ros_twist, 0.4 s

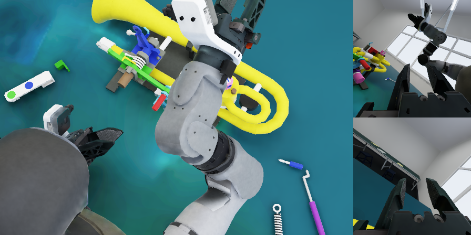R 400 -109 441, 98 -4 21, -16 -80 59, 39. L 192 27 200, 42 -75 52, -79 -1 61, 32. Camera 6 -175 949, 33 14 -93, 40 -92 0

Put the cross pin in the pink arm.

right_twist: {linear: {x: 0.030, y: -0.099, z: -0.039}, angular: {x: 0.43, y: 0.01, z: -0.22}}
right_gripper: {position: 0.041}
left_twist: {linear: {x: 0.000, y: 0.000, z: 0.000}, angular: {x: 0.00, y: 0.00, z: 0.00}}
left_gripper: {position: 0.032}
